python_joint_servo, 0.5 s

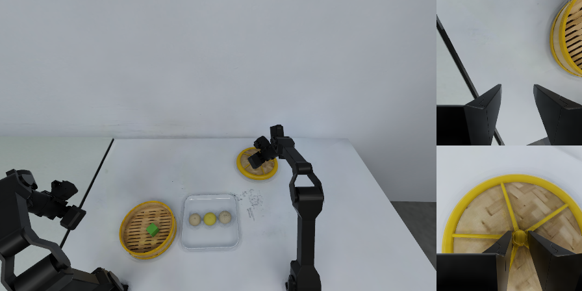R joints 0 132 108 -38 -19 -31, 552 -251 62, 44 32 -84, 58 -81 -1, 14. L joints 43 85 79 -79 12 68, 217 462 174, 20 -10 -98, -42 -91 1, 36. Camera -83 -51 836, 68 0 -73, -1 -100 -1
right.servo_j([-0.007, 2.301, 1.886, -0.670, -0.331, -0.539])
right.gripper.move(0.014)
left.servo_j([0.753, 1.488, 1.376, -1.383, 0.206, 1.178])
left.gripper.move(0.036)

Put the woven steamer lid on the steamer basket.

right.servo_j([0.223, 2.028, 1.644, -0.647, -0.248, -0.374])
right.gripper.move(0.000)
left.gripper.move(0.035)
